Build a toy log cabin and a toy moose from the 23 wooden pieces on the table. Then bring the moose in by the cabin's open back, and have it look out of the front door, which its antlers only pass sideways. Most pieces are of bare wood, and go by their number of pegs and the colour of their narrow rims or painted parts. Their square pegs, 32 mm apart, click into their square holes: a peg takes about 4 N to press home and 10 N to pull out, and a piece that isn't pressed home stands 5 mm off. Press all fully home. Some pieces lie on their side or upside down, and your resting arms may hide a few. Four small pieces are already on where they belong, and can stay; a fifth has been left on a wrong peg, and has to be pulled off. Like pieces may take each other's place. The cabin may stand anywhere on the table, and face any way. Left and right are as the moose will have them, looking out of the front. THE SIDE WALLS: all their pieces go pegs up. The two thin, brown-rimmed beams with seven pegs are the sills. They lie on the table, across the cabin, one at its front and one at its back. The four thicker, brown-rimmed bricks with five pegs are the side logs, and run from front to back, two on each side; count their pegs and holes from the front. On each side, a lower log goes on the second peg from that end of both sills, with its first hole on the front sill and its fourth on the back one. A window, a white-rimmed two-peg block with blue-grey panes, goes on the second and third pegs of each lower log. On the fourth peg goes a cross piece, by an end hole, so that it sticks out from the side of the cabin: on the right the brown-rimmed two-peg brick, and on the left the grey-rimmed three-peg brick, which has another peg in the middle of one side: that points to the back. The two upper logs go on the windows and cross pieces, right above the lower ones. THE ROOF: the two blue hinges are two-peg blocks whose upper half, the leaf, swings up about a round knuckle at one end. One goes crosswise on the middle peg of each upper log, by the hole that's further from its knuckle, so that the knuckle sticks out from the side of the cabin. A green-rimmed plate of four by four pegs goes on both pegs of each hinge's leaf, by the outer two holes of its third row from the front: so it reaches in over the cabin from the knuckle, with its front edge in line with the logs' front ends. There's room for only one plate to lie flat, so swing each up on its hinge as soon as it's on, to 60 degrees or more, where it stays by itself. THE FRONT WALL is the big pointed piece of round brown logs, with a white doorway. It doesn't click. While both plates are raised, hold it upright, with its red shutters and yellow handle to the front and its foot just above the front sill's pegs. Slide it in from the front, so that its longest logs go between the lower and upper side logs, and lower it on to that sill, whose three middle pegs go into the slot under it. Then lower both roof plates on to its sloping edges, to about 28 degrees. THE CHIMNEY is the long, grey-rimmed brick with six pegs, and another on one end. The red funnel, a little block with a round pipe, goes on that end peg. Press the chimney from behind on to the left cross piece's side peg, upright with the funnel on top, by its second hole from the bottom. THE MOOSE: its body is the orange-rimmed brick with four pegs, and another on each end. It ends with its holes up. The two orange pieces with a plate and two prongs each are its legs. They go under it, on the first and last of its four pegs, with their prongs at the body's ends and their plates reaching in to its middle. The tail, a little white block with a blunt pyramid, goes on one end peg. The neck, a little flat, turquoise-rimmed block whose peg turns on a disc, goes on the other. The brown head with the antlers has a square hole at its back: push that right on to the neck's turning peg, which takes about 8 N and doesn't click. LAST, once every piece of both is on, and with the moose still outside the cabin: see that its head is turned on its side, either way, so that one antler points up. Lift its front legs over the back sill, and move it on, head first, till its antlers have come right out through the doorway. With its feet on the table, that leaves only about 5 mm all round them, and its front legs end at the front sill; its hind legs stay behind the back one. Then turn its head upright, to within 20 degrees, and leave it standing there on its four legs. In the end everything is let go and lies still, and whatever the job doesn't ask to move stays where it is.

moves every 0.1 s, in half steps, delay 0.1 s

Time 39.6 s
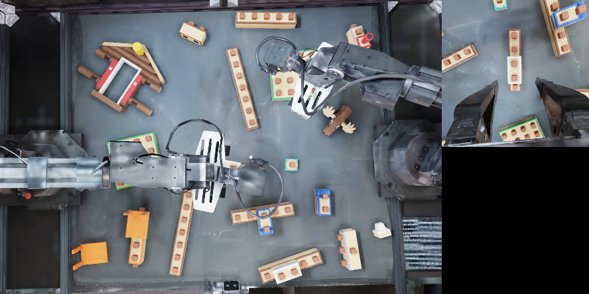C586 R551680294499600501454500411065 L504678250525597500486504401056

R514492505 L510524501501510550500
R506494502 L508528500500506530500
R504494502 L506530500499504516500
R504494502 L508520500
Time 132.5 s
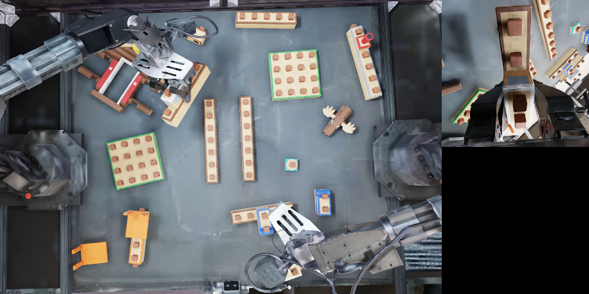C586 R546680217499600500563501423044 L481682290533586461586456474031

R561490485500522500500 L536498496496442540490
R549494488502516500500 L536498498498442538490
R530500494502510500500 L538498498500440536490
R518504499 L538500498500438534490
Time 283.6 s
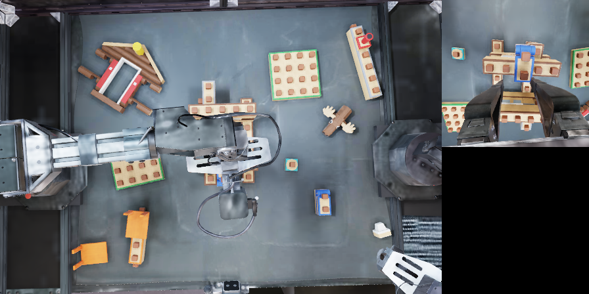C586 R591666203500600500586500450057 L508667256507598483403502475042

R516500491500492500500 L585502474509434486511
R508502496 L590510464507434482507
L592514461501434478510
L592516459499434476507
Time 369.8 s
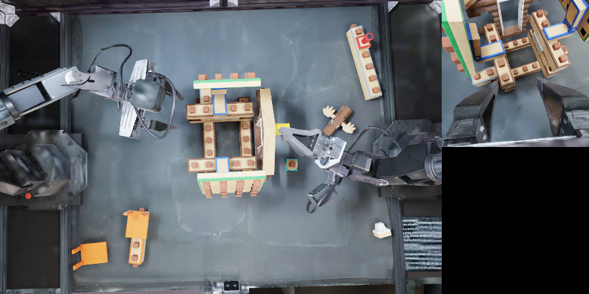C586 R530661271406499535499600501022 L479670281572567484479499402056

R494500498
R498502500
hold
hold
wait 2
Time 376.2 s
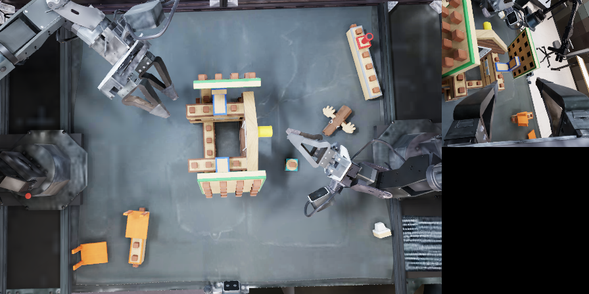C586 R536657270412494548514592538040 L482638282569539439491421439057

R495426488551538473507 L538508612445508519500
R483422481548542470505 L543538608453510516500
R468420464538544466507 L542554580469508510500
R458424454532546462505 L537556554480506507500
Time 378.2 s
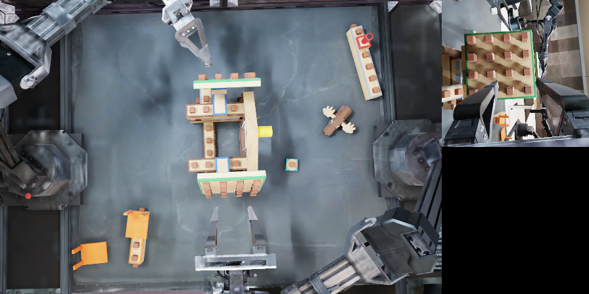C586 R507660233496524597600497505057 L496652302560523424501404472057

R500468508496500506500
R500466506496500508500
R500466506496500508500
R500466506496500508500
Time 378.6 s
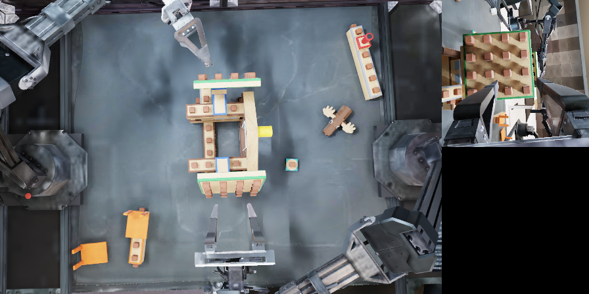C586 R507659233496525597600498505057 L496651302560523424501404472057

R498472506498500506500
R498482506
R498488502
R498492500
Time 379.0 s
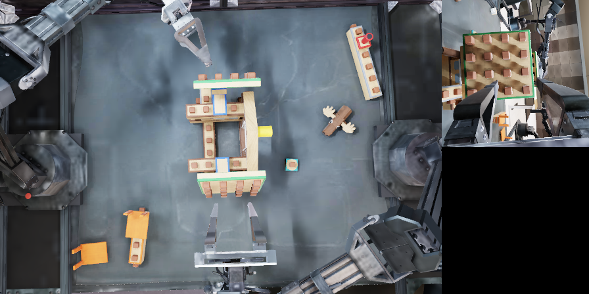C586 R507656234496525597600500504057 L496651302560523424501404472057

hold
hold
hold
hold
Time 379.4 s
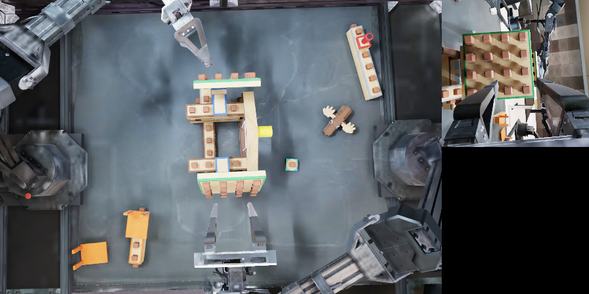C586 R507656234495526597600501505057 L496652302560523424501404472057

R500500508 L504502494
R499502514 L506502490
R501502518 L511502487
R503508518 L513502483
R503510518 L513502481500502502500
R501508512 L511502485
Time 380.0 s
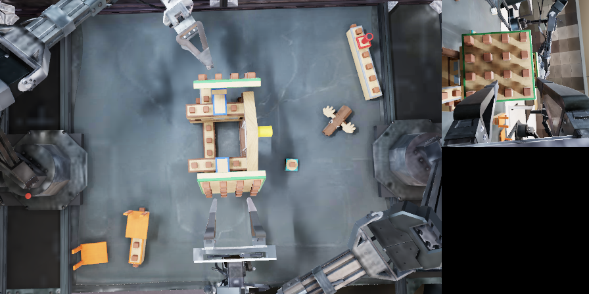C586 R507655237495526597600500505057 L497652300560523424501404472057

R502510508 L508502492
R502512502 L506504496
R504508502 L504504498
R502508500 L504504498
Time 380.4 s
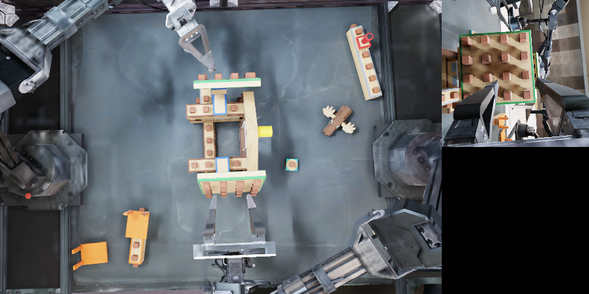C586 R506656238495526597600500505057 L498652299560524423501404471057

R504506500 L504504496
R502506500 L504502498
R502508500 L504504496
R502508500 L504502498
R502504500 L504502498
R502504500
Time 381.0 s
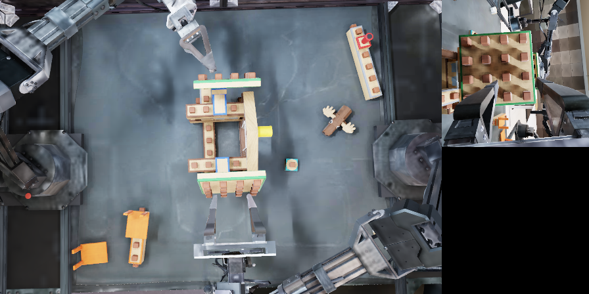C586 R507656238495526597600500505057 L498652299560524423501404471057

hold
hold
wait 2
R500502506 L504504496
R497504512 L506504492
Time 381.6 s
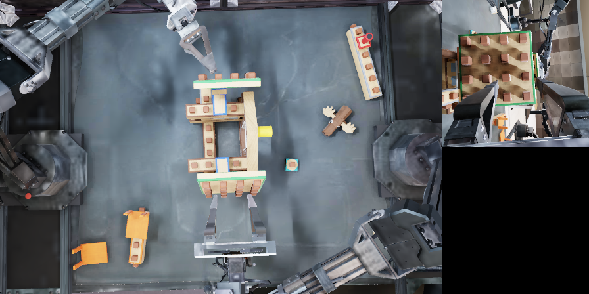C586 R507657238495525597600500505057 L498652299560524423502404472057

R499502518 L509506488
R499500520 L507504488
R499500520 L507506486
R501498514 L504504490
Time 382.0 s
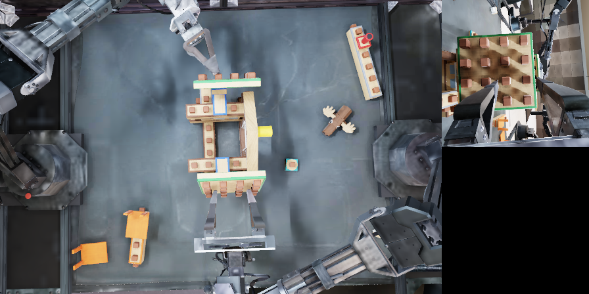C586 R506658241496525597600500505057 L500653297560524423502404472057

R500498508 L502502492
R500498504 L500502496500500498500
hold
hold
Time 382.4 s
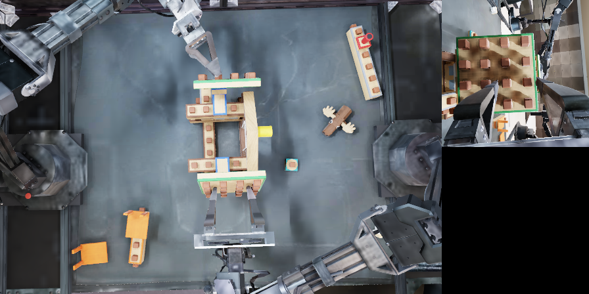C586 R506658242495525597600500505057 L500653297560524423502404472057

hold
hold
hold
hold
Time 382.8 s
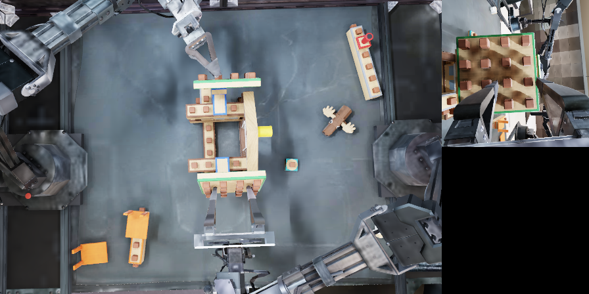C586 R506658242496525597600500505057 L500654296560524423502404472057

hold
hold
hold
R500500500500498502484 L500498500500498498484
R500500500500498502484 L500498500500498498484
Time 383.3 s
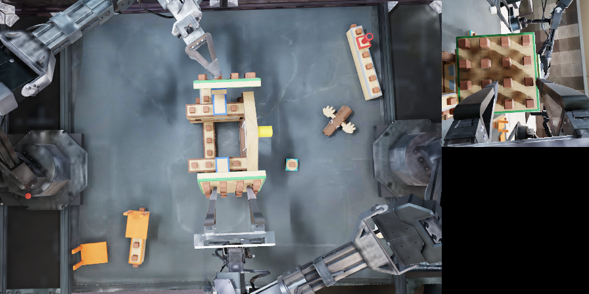C586 R507658242495526597600500505052 L500654296560523423501404472051

R500500500500500500490 L500498502500500500490
L500502500500500502495
L500500502500500500495
hold
R500502498500500500506 L500502502500500500506
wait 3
R500500506488500499500 L500502494512500501500
R499500514478500499500 L501502486522500503500
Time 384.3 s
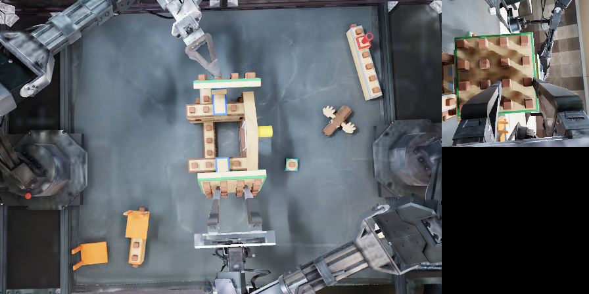C586 R507658242495526596600501505045 L500653296560523424501404471045

R499500522468500498500 L501504476530500504500
R499502524466500496500 L501504476532498502500
R499504526466500498500 L499504476534498502500
R499506526466500498500 L499508476534498502500
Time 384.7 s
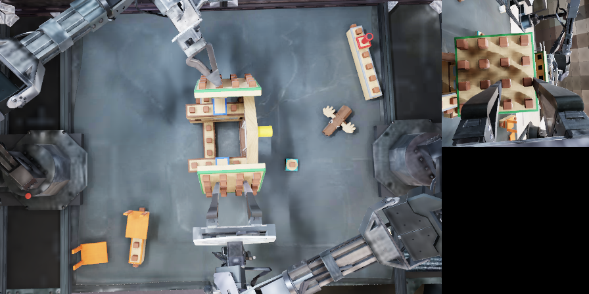C586 R506658245495544589600501505045 L501654291559538429502411454045

R499508526466498498500 L501510476532498502500
R499508526466498498500 L501508476532498502500
R499510524466498496500 L501510476532498502500
R499512524466500498500 L501512478532500502500
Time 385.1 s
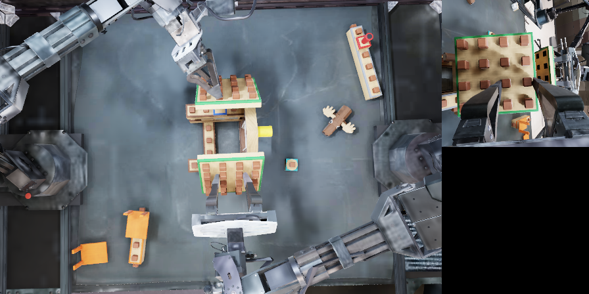C586 R506659249496561579600501505045 L501655287559552438503422438045

R501514524466500498500 L499514478532500502500
R501514522466500498500 L501514478534498502500
R499514522468498498500 L501514482530498502500
R501516518472500497500 L501514484526498501500
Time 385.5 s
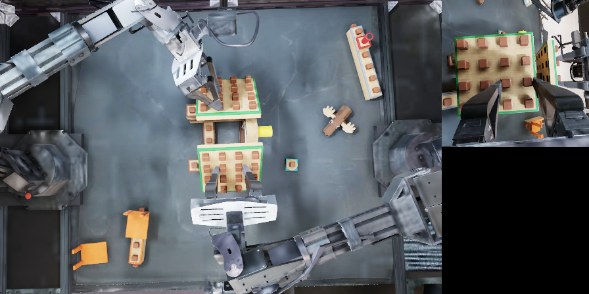C586 R506660252496576565600501505045 L501657283558563449504435424045

R499514516476500499500 L499514488522498501500
R499512512478500499500 L499512488522500499500
R499514514478498499500 L499514490522500501500
R499514512478500499500 L501512488522500501500
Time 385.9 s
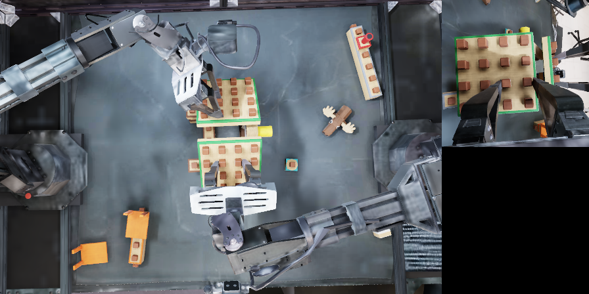C586 R506661255497584554600501505045 L501659281558570457504446416045

R502512508484500499500 L500510494514498501500
R500508506492500500500 L500506498508498500500
R502506502
R502506502
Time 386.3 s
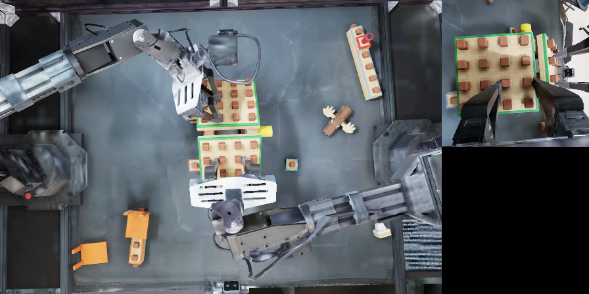C586 R506662255497587549600501504045 L501660280557572462503451413045

R502506502
R502506502
R500504502
R500504500
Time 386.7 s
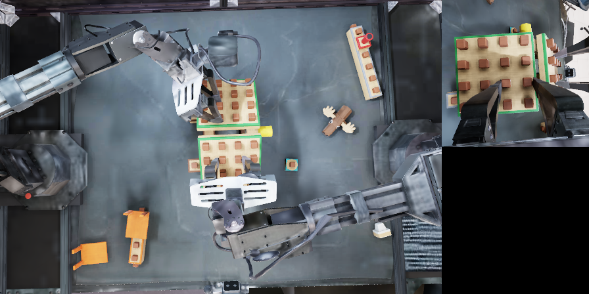C586 R506662256497587549600501505045 L501660279558573462504452413045

R500504502
hold
hold
R500502500500500500514 L500500502498498500514
R500502500500500498513 L500502500500500500512
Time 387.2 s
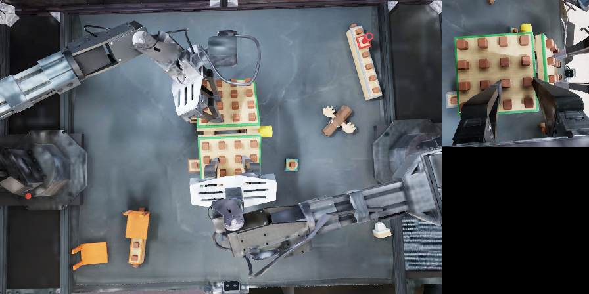C586 R506663256497587549600501505049 L501660280558573463504452412049

R500502498500500500508 L500502500498500500508
hold
L498504500
L498506500
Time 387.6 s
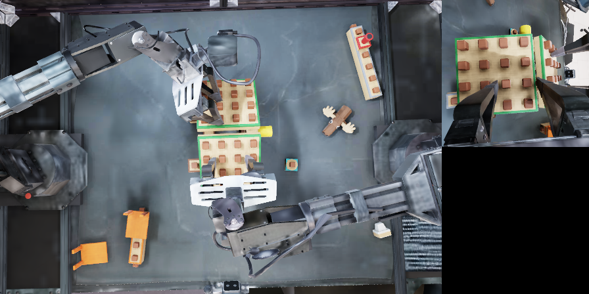C586 R506663256497587549600501505057 L501659279558572462504451413056

hold
L500504502
R501480486 L487488511
R501460476 L475472519
R536442498498496498500 L462444500506506506500
R567438521496492496500 L457416480514512509500
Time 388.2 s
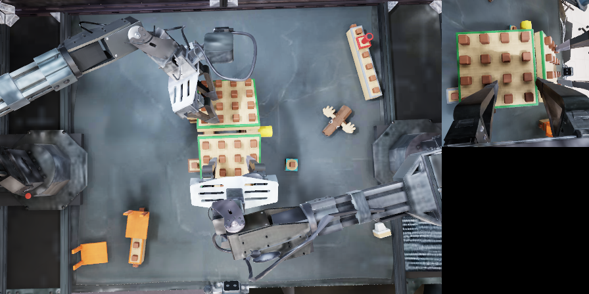C586 R508659255498587549600500504057 L497657281556573461505451413056

R593446559494492494500 L445442433521520527500
R604460589493494490500 L435482395524524545500
R607482610489496487500 L426518380533524556500
R606494614489496487500 L419532390541520556500
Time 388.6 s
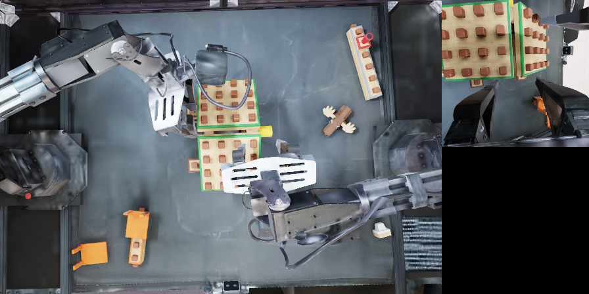C586 R525651268501590544599494510057 L486652267532588466505463407056

R609504606487496489500 L420540418546512548500
R613512598485494489500 L425544438546508540500
R618520590482494491500 L442542463541506528500
R620526586482496491500 L455540476535506520500
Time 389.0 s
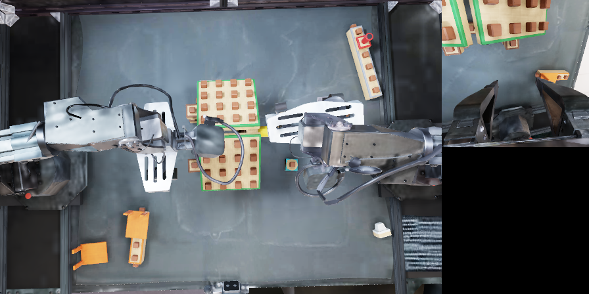C586 R545651286504593536598490515057 L473660254506599488505488401056

R624534574482496493500 L472536491523502511500
R629538567482496495500 L484532495516502507500
R631546555482496499500 L496520500508500502500
R632554545482496501500 L500510498
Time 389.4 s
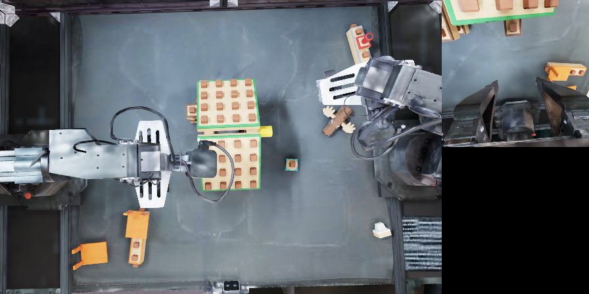C586 R568655298504596527597490520057 L469665252500600498504498400056

R628566537486496505500 L502506498
R627576530488496507500
R606594539492498510500 L502504498
R588608550494500510500
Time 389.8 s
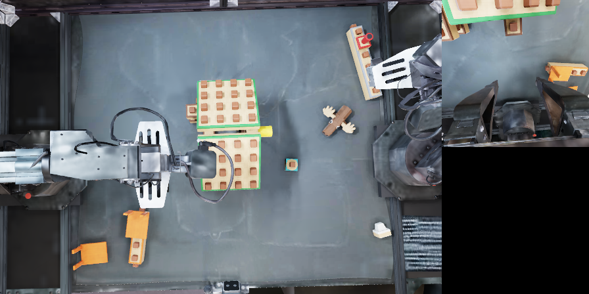C586 R591666305498598522597497525057 L469665252500600498504498400056

R549600559496500508500
R519590561496502504500
R493572550
R490560540494500500500
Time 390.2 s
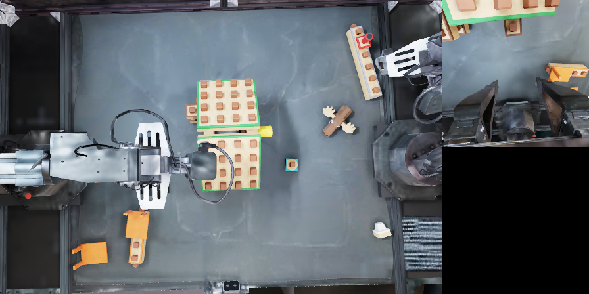C586 R596679315493597523597501525057 L469665252500600499504499400056

R495552524494500498500
R497548514494500498500
R500538504492500498500
R502526500492500498500
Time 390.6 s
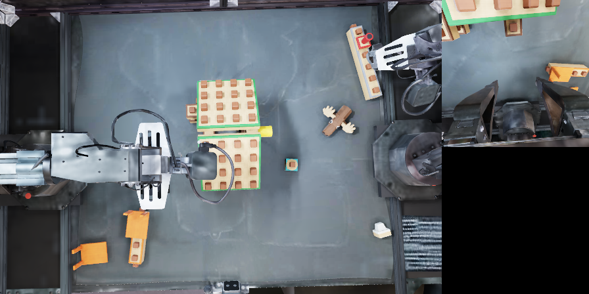C586 R595685319492597523597502525057 L469665252500600499504499400056

R504518498494500496500
R502518496494500496500
R502516498494500498500
R502518496494500498500
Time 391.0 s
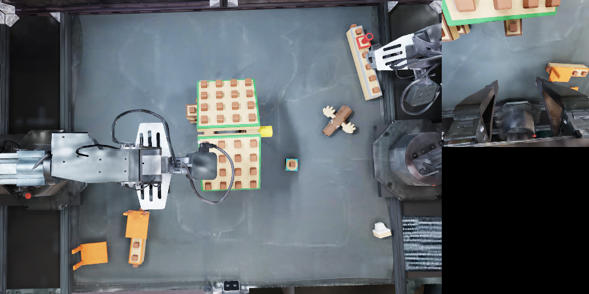C586 R595686319493597522597501525057 L469665252500600499504499400056

R500512498
R502508498
R500504500
hold
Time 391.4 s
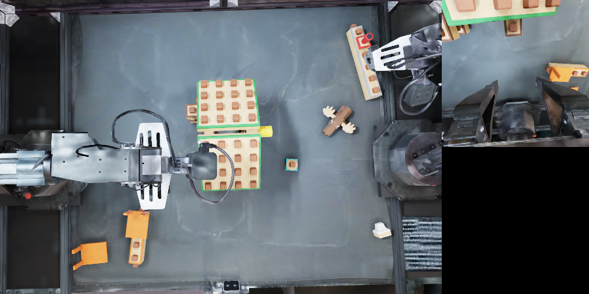C586 R595687319493598521597501525057 L469665252500600499504499400056

hold
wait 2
R504518502498502498500
R506536504
R506546504
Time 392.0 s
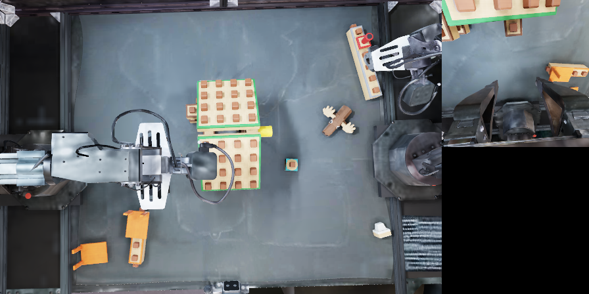C586 R595690319494598520597501525057 L469665252500600499504499400056

R504546506
R502544508
R502542508
R502542508
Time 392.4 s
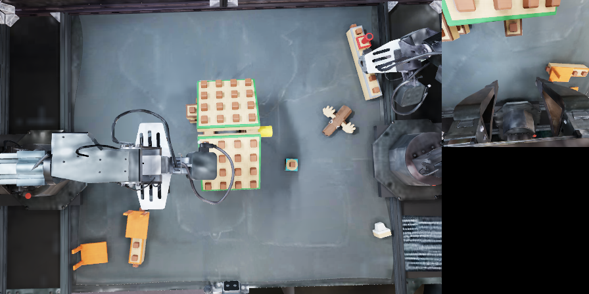C586 R595698320494598520597501526057 L469665252500600499504499400056

R502538506
R502528504
R502524502
R502520504
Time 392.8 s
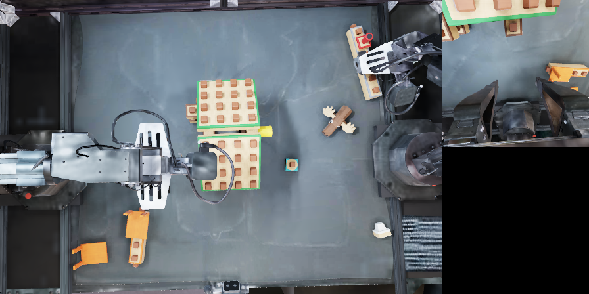C586 R595703321494598520597501525057 L469665252500600499504499400056

R502520502
R504518502
R504516502
R500508504
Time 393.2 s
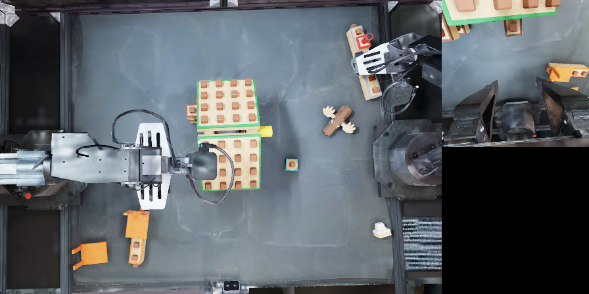C586 R595706322494598520597501525057 L469665252500600499504499400056

R498504504
R498502504
R498500504
R498496504
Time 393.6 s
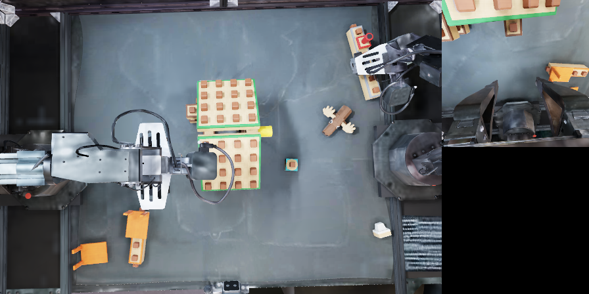C586 R595707322495598519597500525057 L469665252500600499504499400056

R498496504
R498496506
R496496504
R496496504
R498496502
hold
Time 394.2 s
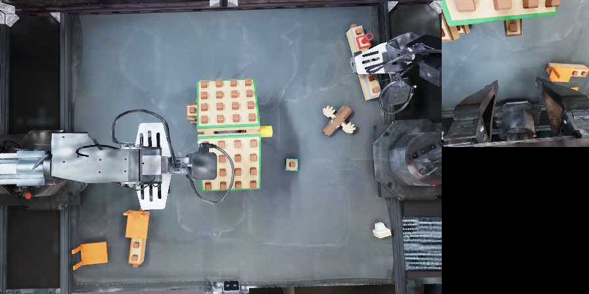C586 R595707322495598520597500524057 L469665252500600499504499400056

hold
R498498500502498502460
R498498502502498502460
R500500500502500500460
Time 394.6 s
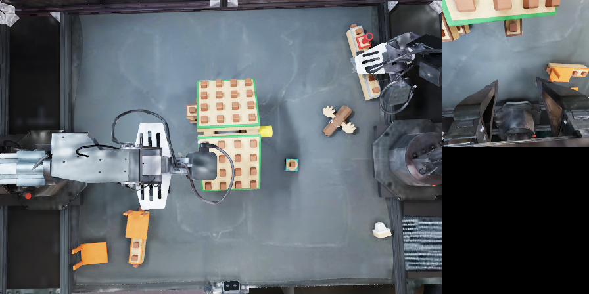C586 R595707323494598520597501524031 L469665252500600499504499400056

R500500498500500500470
R500500498500500500470
R500500498500500500470
L474502499502508498500
L448504499504514496500
